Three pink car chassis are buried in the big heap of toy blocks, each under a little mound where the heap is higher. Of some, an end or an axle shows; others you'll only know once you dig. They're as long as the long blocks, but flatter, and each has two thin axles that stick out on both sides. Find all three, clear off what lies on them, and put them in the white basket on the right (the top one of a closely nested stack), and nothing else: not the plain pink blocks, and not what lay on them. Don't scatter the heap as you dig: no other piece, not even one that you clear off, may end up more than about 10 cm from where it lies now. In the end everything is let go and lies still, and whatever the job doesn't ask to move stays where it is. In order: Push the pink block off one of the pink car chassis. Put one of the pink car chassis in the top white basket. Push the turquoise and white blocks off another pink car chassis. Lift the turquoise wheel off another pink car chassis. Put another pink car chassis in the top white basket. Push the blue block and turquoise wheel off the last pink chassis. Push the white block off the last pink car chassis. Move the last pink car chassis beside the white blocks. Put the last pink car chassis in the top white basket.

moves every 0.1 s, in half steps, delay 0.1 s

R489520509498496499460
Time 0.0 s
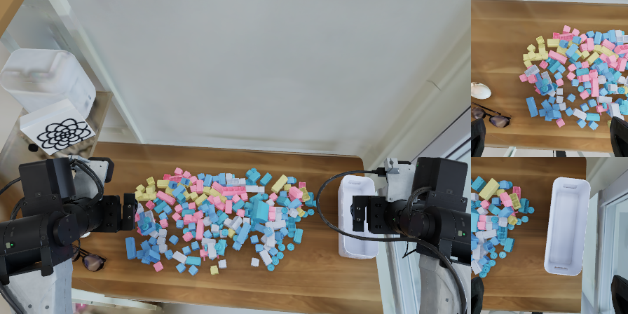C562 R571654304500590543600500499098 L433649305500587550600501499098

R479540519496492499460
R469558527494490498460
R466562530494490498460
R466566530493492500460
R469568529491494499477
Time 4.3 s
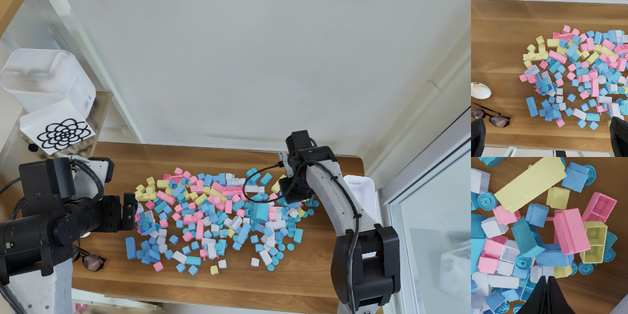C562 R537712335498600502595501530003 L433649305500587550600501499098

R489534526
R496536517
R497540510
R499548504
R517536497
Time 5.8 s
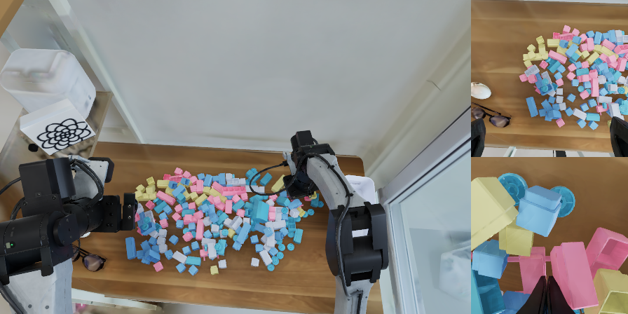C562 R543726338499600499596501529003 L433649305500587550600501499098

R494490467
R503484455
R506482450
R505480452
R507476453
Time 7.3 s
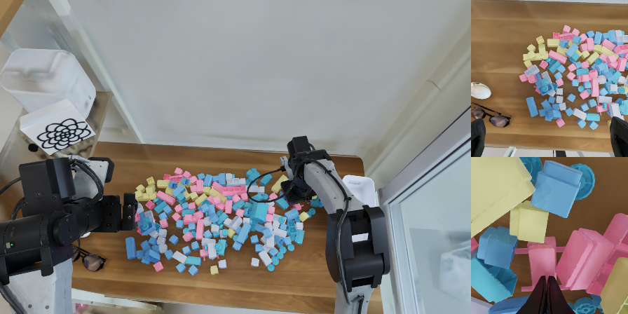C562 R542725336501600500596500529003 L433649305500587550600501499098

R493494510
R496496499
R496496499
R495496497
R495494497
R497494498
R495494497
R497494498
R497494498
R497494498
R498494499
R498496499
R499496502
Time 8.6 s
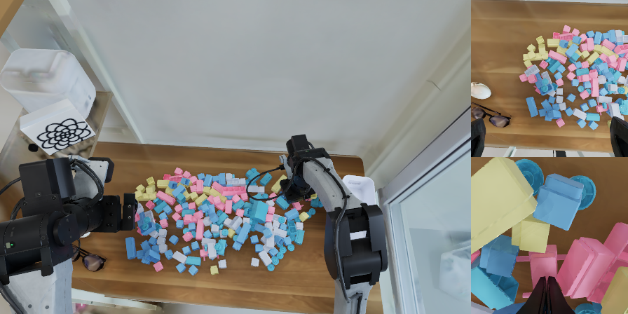C562 R542726336500600499596500529003 L433649305500587550600501499098

R500494500
R499494502
R499494502
R500494503
R500496503
R500496503
R500496503
R499496502
R499496502
R500496503
R500496503
R499496502
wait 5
R500500500500500500535
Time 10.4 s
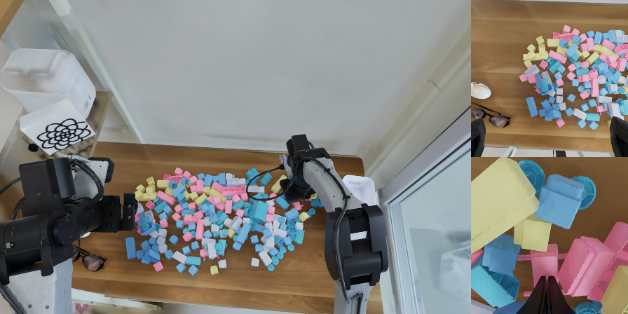C562 R542725336500600500596500529003 L433649305500587550600501499098

R500500500500500500535
R500506500500500500518
R500512500
R501514498
R501520498
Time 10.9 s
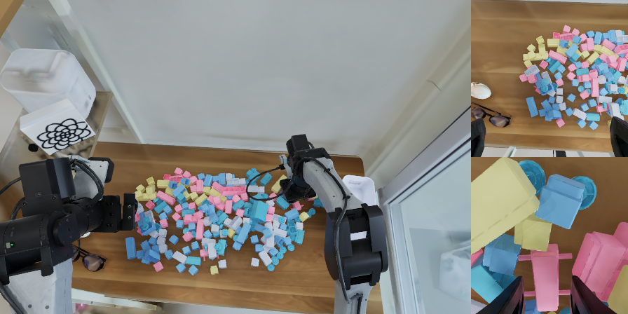C562 R542725336500600500596500529036 L433649305500587550600501499098

R500526500
R500526497
R501526496
R500524493
R502524494
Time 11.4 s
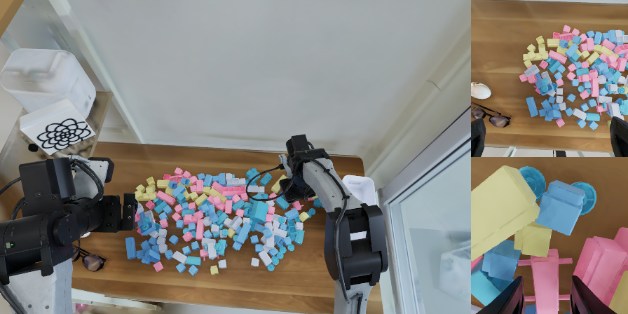C562 R541726337499600501596500529036 L433649305500587550600501499098

R500524493
R502522494
R502520494
R502518494
R501518496
R502516494
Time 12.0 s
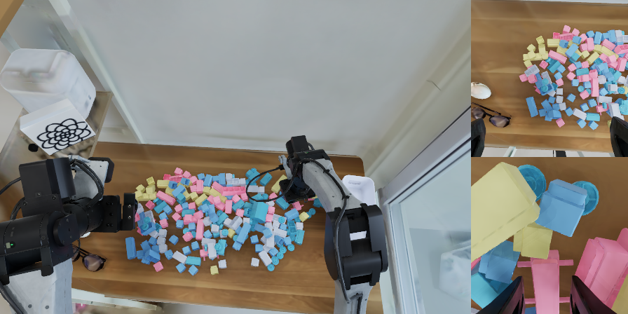C562 R541727337500600501596500529036 L433649305500587550600501499098

R501512496
R501506498
hold
hold
hold
R500500500500500500471
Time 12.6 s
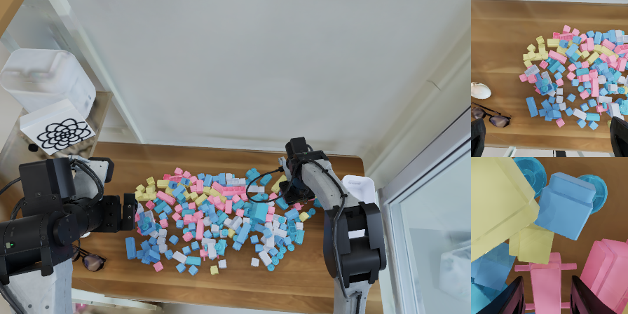C562 R541729336500600499596500529036 L433649305500587550600501499098

R500500500500500500471
R500500500501500498486
R500500500500500500490
R500486503500500500490
R499472504500500500490
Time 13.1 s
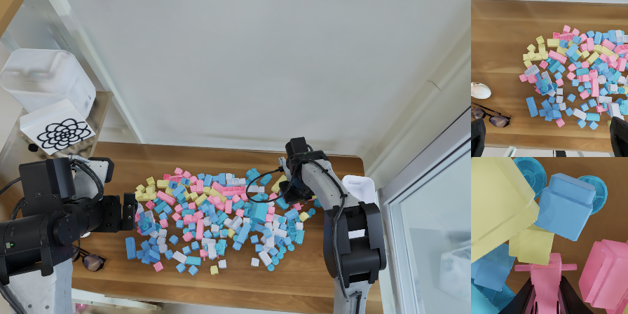C562 R541729336500600500596500529018 L433649305500587550600501499098

R500454507
R498436516
R498420520507500500490
R497408518509500501490
R497424518512500501490
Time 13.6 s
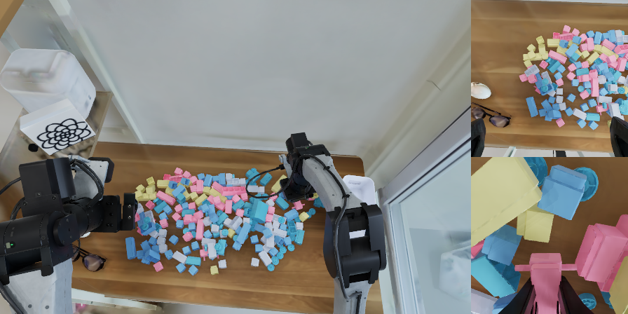C562 R542722335501600495596501529018 L433649305500587550600501499098

R499440519513500502490
R498450516512500501490
R498450516512500501490
R498452516513500502490
R497454515512500501490
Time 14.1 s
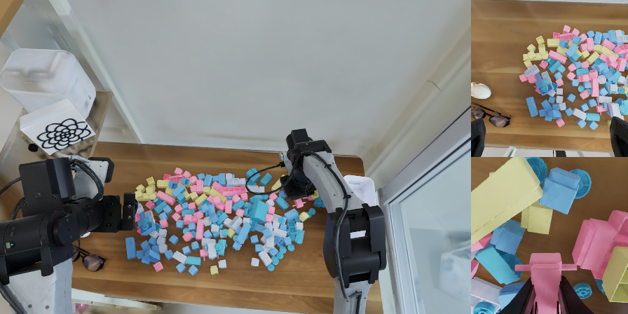C562 R542720336500600495596501529018 L433649305500587550600501499098

R498458513512500501490
R499468512509500501490
R499484504
hold
R501504496
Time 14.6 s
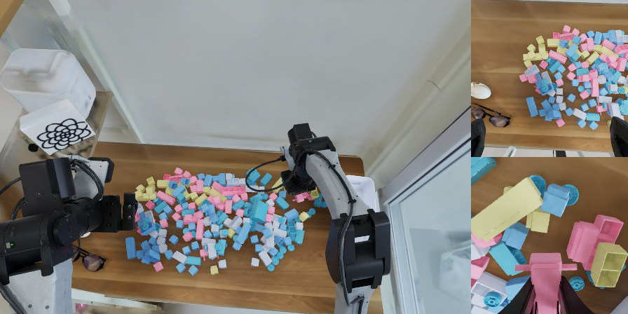C562 R541714338500600501596500529018 L433649305500587550600501499098

R500504497
R500504497
R501504498
R501504498
R501504498
R501504498
R501504498
R501504498
R501504498
R501504498
R501504498
R501504498
R501504498
R501504498
R513482485498506499490
R526460474498512499490
R538444464500516500490
R550434462506522502490
R561442455506524502490
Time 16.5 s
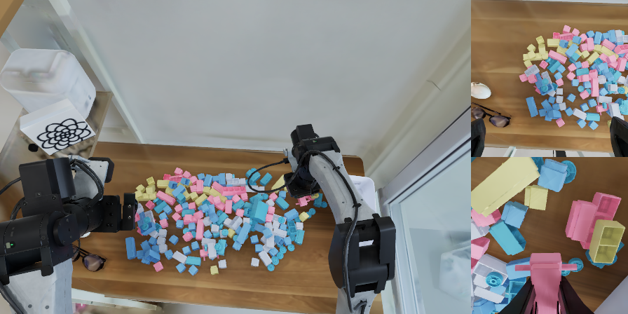C562 R545708332500600499597500525018 L433649305500587550600501499098

R564454448504524501490
R564466445500524500490
R565470443500524500490
R565472443501524498490
R564474442501522498490
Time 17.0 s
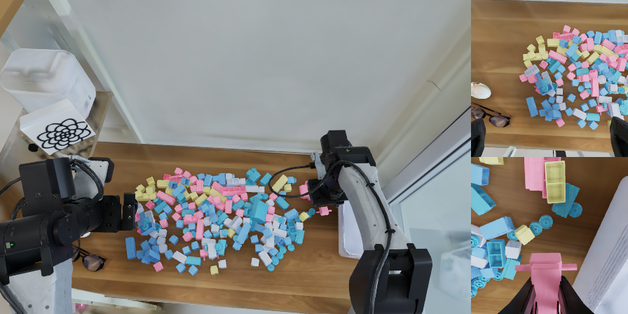C562 R558700322500600500599500510018 L433649305500587550600501499098

R565478441501522498490
R566484442500522500490
R568492440500520500490
R566496439500520500490
R562508441500516500490
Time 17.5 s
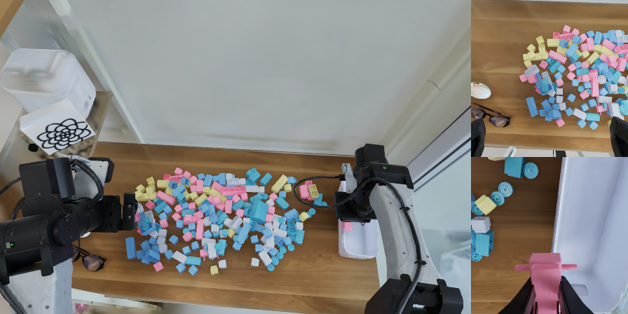C562 R572697310500600500600500494018 L433649305500587550600501499098

R561518445500514500490
R543544464501508498490
R526566481
R510576490
R506572492
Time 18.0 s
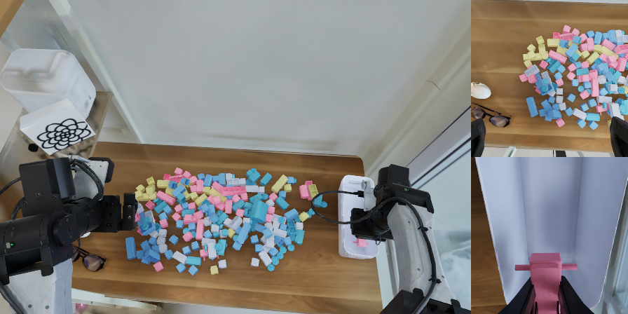C562 R579706303500600501599500487018 L433649305500587550600501499098

R506558495
R505554493
R505554493
R506550492494500501490
R506538492494500501490
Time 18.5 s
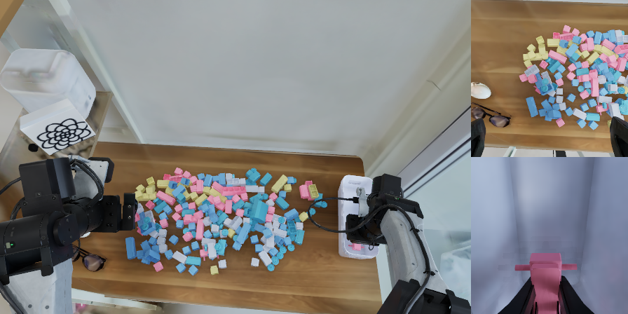C562 R579715303500600502599500488018 L433649305500587550600501499098

R505534493
R505534496
R505536493
R503536492
R505534493
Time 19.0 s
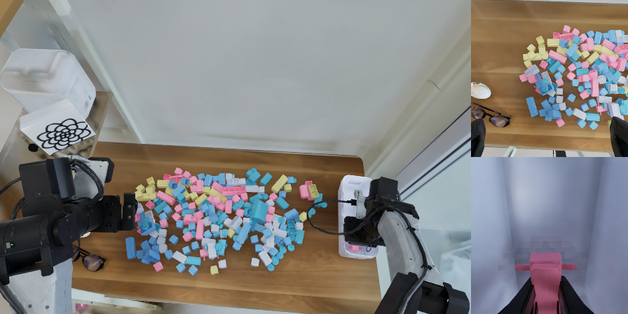C562 R579718303500600502599500488018 L433649305500587550600501499098

R505534493
R505528493
R503522492
R505518493
R505518493
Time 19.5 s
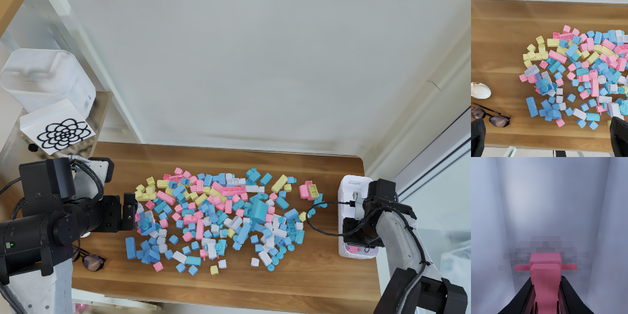C562 R579720303500600502599500488018 L433649305500587550600501499098

R505518493
R505518493
R505514493
R502508497
hold
hold
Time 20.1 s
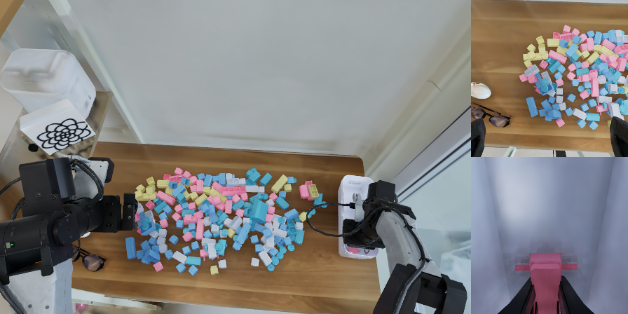C562 R580722302500600500599500488018 L433649305500587550600501499098

hold
R501500498500500500514
R501498498500500500512
R502472504500500500508
R503446510
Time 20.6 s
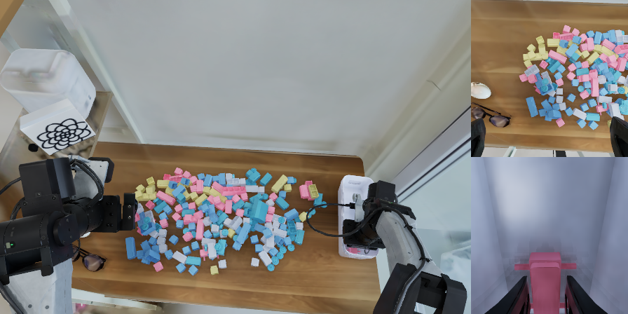C562 R580723302500600500599500488029 L433649305500587550600501499098

R506420516
R509404526510500497500
R506396522512500497500
R506390519513500495500
R491394516513500495500
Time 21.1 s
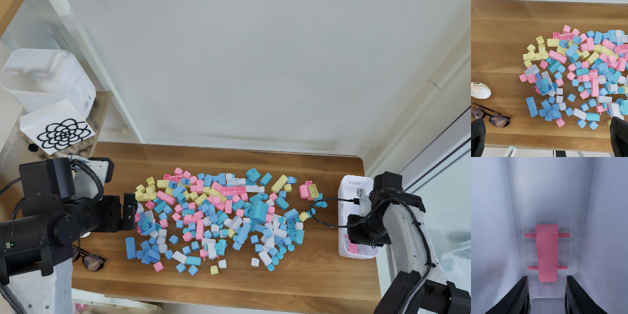C562 R580709301498600495599501488029 L433649305500587550600501499098

R476402513512500497500
R453428508514492498500
R433448508517484500500
R418464501516478502500
R413478492514476505500
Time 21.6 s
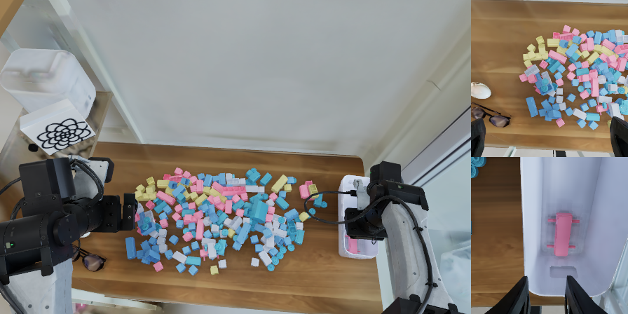C562 R571699302500600500600500497029 L433649305500587550600501499098

R409488486511474505500
R409490489513474507500
R408488491513472507500
R408488491513472509500
R408488491513472509500
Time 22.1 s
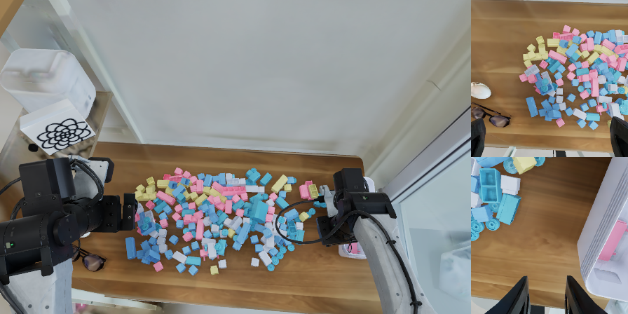C562 R554699300498600504598501520029 L433649305500587550600501499098

R409490486513474509500
R409488486510474510500
R409488486510474510500
R409488486510474510500
R408490484510472510500
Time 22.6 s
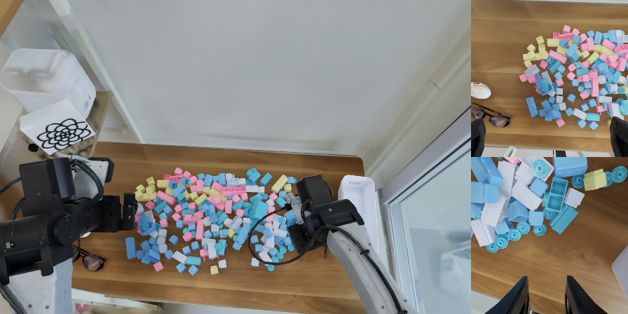C562 R537700298494599508591502541029 L433649305500587550600501499098

R410490485510472510500
R410490485510472510500
R411492483507472510500
R412494482506472509500
R411496483506472509500
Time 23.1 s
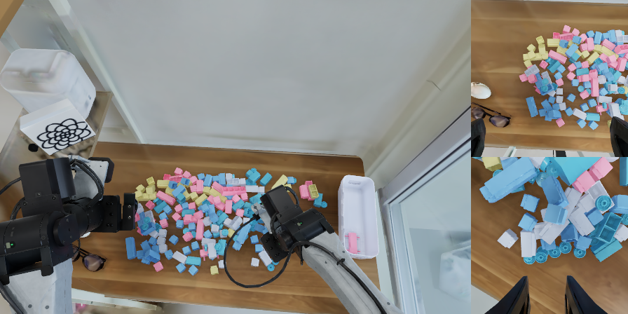C562 R520700296488598513579502561029 L433649305500587550600501499098

R407496485506472509500
R407492490507470507500
R405486491509470509500
R430480499507480510500
R437480499509482509500
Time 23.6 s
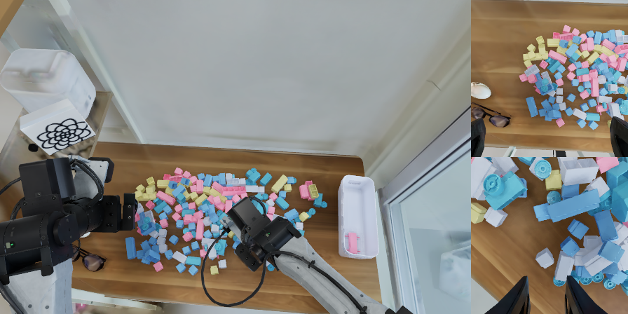C562 R504703293484598512566501575029 L433649305500587550600501499098

R438480500507482507500
R434480499507478507500
R448482500507484507500
R453480501506486509500
R456480500506486509500
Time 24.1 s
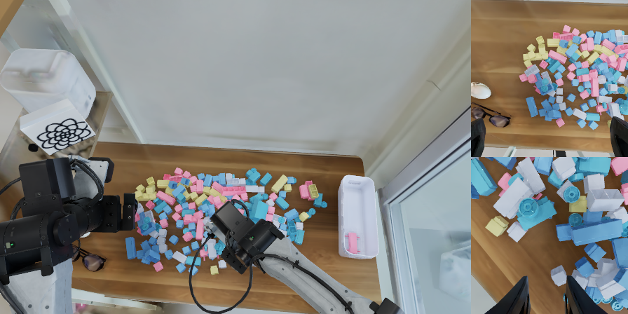C562 R497703292481597513559501581029 L433649305500587550600501499098

R457480501504488508500
R458480500505488506500
R461480499504488508500
R461480499504488508500
R461480499504490508500
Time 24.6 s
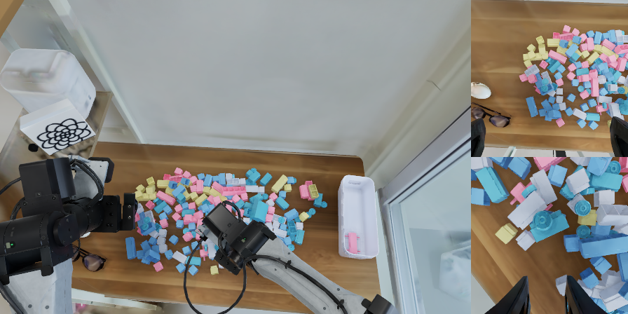C562 R493703292480597513554500584029 L433649305500587550600501499098

R463480500504490508500
R470480501504494508500
R474480501504496508500
R477480501503496507500
R478480499503496507500
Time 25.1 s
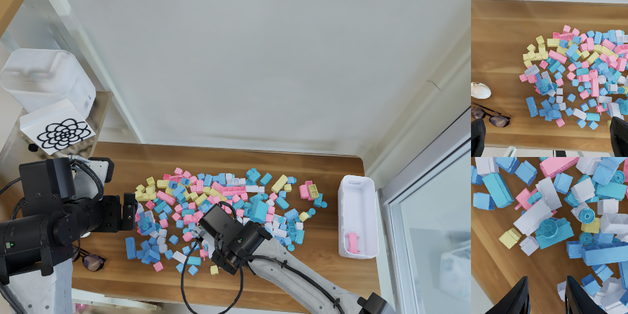C562 R491703292479597513552500585029 L433649305500587550600501499098

R478480499503496507500
R484484498501496506500
R488488499
R494494498
hold
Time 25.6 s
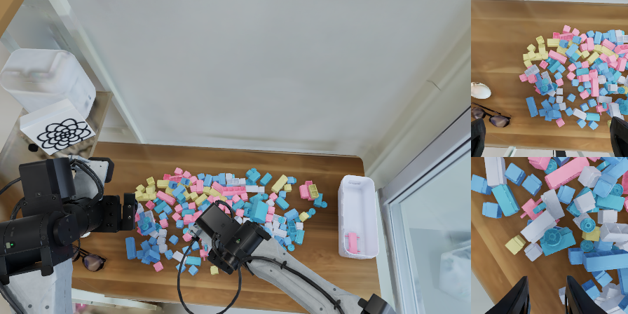C562 R488700292476596514551500586029 L433649305500587550600501499098

hold
hold
hold
R499506502495514497540
R498510503492528494540
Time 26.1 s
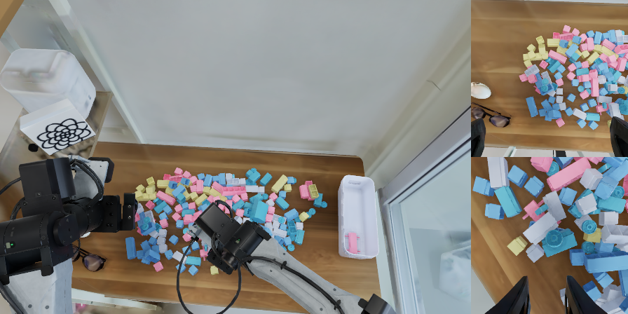C562 R488701292476596513550501586048 L433649305500587550600501499098

R493514507489540492529
R494516508489548492509
R495514514490554490505
R498514513490556490500
R497514515491558489500
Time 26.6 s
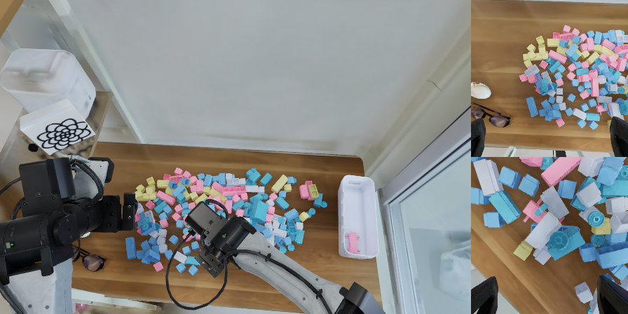C562 R485703292484598508569505572077 L433649305500587550600501499098

R497516515491558489500
R497516515491558489500
R498516516491556489500
R500516514491556489500
R498518513491556489500
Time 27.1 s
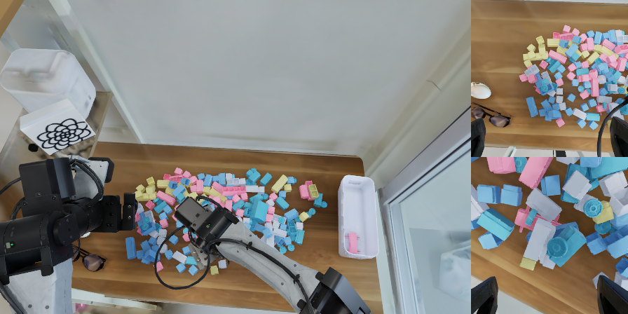C562 R483706293493600503588505547077 L433649305500587550600501499098

R499524512493552490500
R499530512494546491500
R501536508497532493500
R504538508499520494500
R505536506501512496500
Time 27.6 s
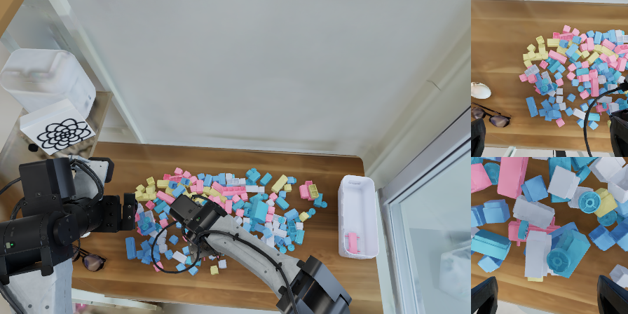C562 R482711294497600500596503526077 L433649305500587550600501499098

R508532503501510496500
R514536498497508493500
R516536499497506493500
R516538499499506492500
R517538497497506493500
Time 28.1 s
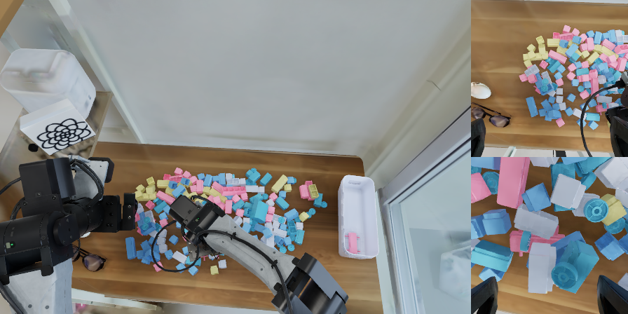C562 R481714295496600500597503525077 L433649305500587550600501499098

R517538497499506494500
R517536497499506494500
R517530497499506492500
R517524497499506492500
R516522499499506494500
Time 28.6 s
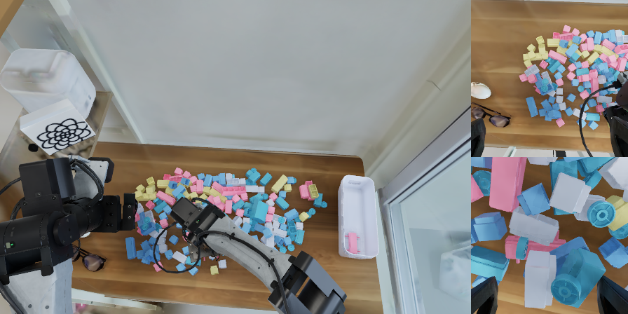C562 R481717295497600500597503524077 L433649305500587550600501499098

R516518499499504494500
R516518499499504494500
R516516499499504494500
R513514499499504494500
R509510501
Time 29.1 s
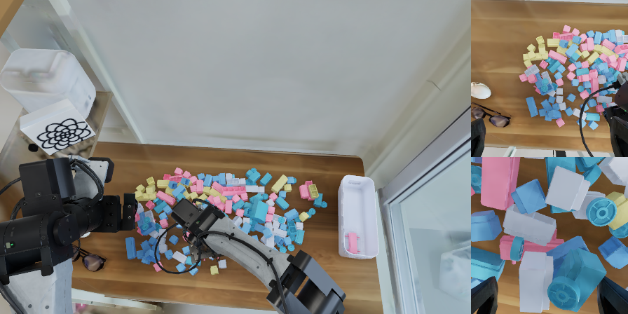C562 R482719294498600499597502524077 L433649305500587550600501499098

R506506502
R505504503
hold
hold
hold
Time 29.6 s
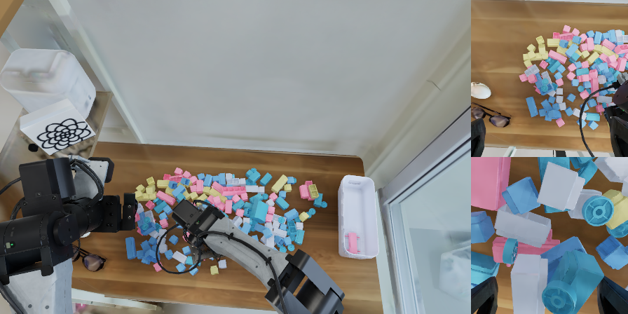C562 R482720294499600499597501523077 L433649305500587550600501499098

hold
R500498500500500500460
R500498500500500500460
R500498500500500500471
R498500499500500500490
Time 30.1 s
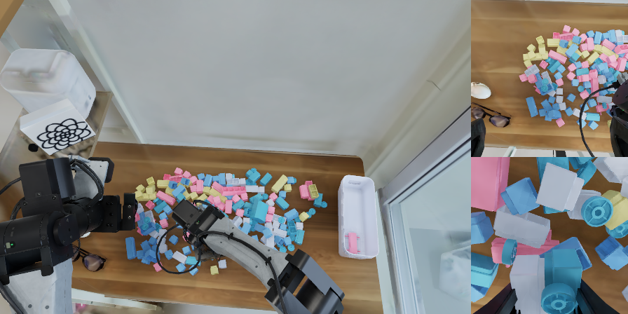C562 R482720294499600499597501523039 L433649305500587550600501499098

R498500499500500500491
R500498500500500500491
R503480500
R505462496
R511462495502488501490
R512464497505476506490
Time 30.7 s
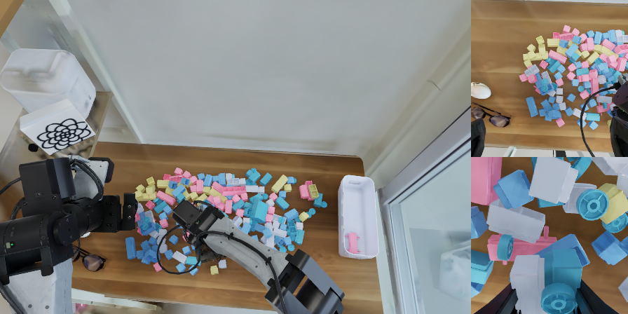C562 R484719293502600497597498523038 L433649305500587550600501499098

R515468496507462507490
R521470491505452506490
R519472494507446507490
R520474497507442507490
R521476498507442507490
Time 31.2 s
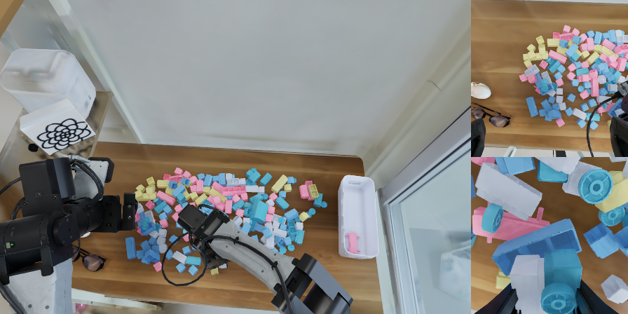C562 R488719290503600497588499547038 L433649305500587550600501499098

R521476498507440507490
R522478496505440506490
R522480496505440506490
R521480498504440508490
R520478497504440508490
